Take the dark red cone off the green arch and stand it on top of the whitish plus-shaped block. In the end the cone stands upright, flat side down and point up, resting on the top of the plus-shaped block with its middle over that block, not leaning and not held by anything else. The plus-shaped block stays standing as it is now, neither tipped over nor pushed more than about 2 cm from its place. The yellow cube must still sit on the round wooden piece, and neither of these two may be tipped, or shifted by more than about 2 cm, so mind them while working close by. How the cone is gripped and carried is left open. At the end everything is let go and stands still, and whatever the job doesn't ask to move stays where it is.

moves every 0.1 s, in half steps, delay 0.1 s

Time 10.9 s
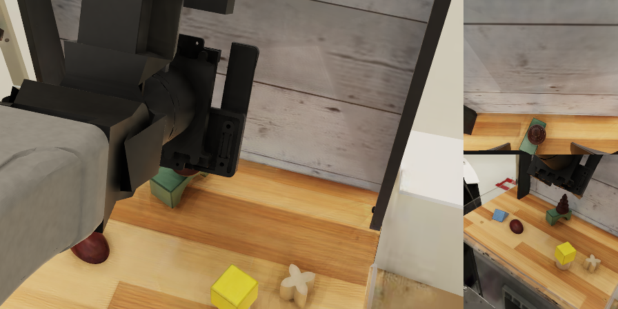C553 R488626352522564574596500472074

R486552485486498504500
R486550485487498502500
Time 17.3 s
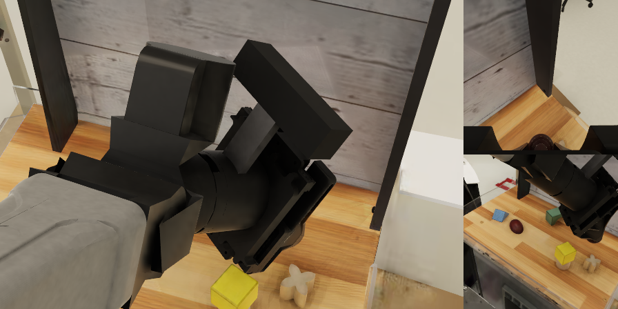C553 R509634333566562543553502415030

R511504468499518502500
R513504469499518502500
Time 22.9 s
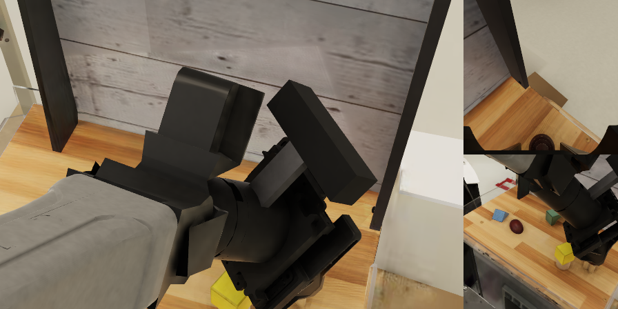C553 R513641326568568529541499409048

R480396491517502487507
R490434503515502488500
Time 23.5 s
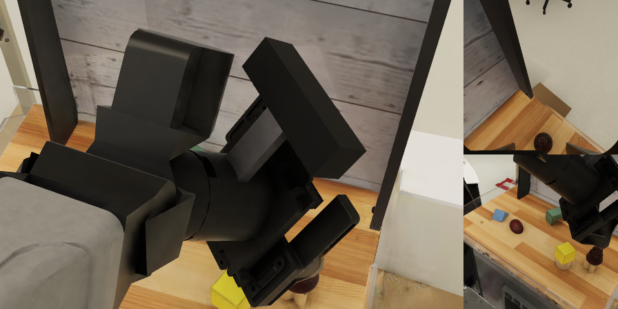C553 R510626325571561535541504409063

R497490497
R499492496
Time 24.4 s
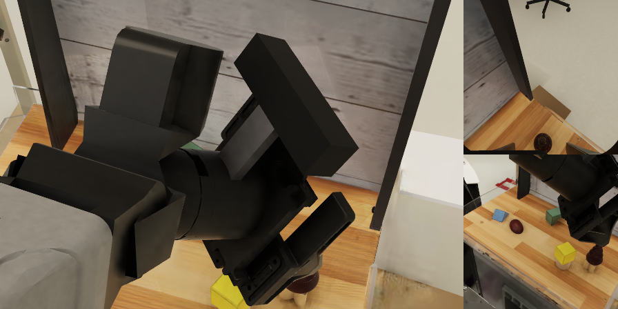C553 R510625325573559535540504409063

hold
hold
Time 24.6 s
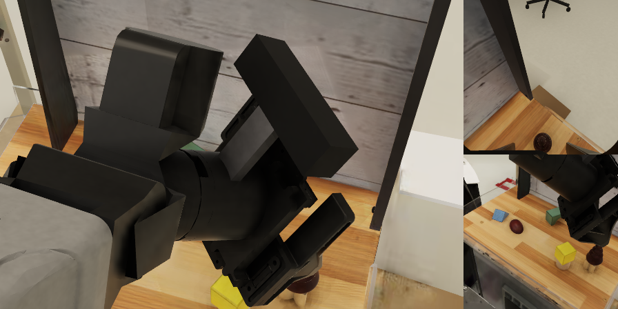C553 R510625325573559535540504409063

hold
hold
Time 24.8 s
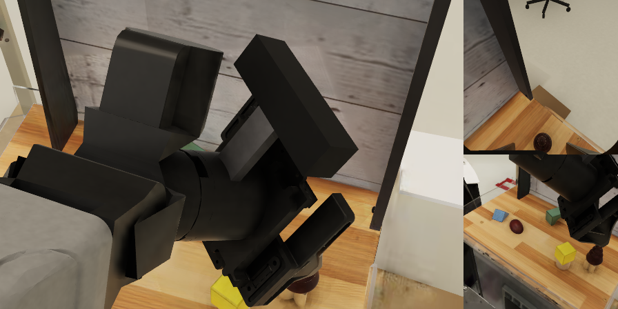C553 R510625325573559535540504409063

hold
hold
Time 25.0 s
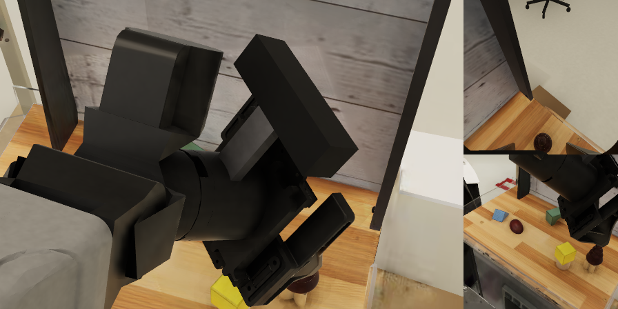C553 R510625325573559535541504409063

hold
hold
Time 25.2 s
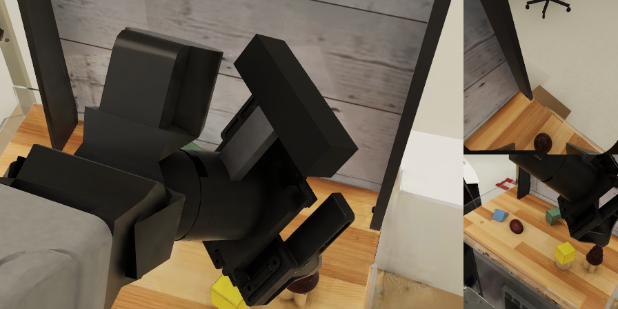C553 R510625325573559535541504409063

hold
hold
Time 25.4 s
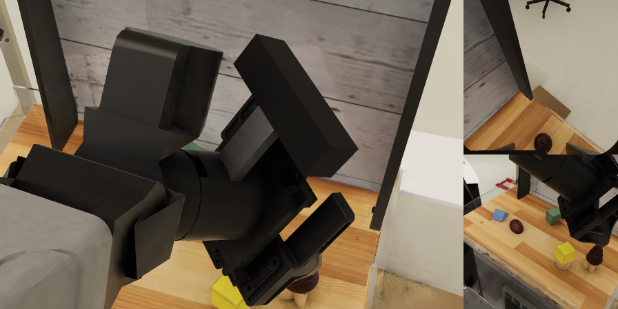C553 R510625325573559535541504409063

hold
hold
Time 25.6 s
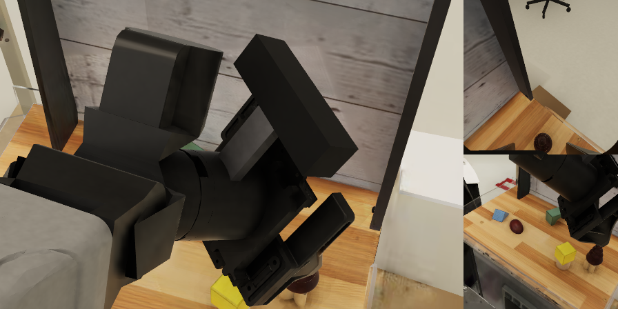C553 R510625325573559535541504409063

done
